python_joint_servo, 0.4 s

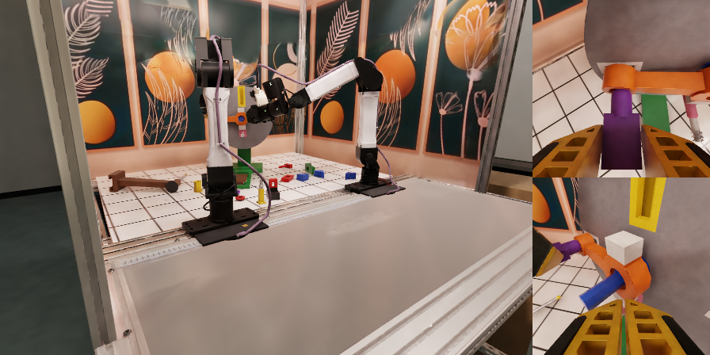R joints 55 92 64 8 40 13, 363 5 249, 95 19 -27, 20 -98 2, 0. L joints -21 98 95 -45 8 9, 423 120 253, 57 -37 -74, -55 -84 -1, 30. Camera -667 608 328, 80 -54 -26, -55 -83 0
right.servo_j([0.964, 1.613, 1.115, 0.140, 0.705, 0.223])
right.gripper.move(0.000)
left.servo_j([-0.359, 1.704, 1.654, -0.790, 0.145, 0.158])
left.gripper.move(0.030)

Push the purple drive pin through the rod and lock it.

right.servo_j([0.962, 1.598, 1.111, 0.132, 0.698, 0.225])
left.gripper.move(0.019)
